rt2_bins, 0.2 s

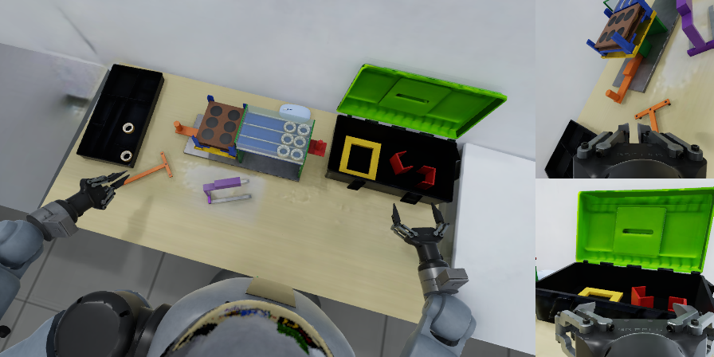R 419 -331 117, 93 27 -26, 28 -96 0, 103. L 290 468 130, 80 -25 -54, -60 -41 -69, 13. Camera 124 8 948, 30 8 -95, 25 -97 0

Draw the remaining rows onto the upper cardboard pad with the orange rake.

0 128 128 128 128 128 128 0 117 146 126 121 145 134 225
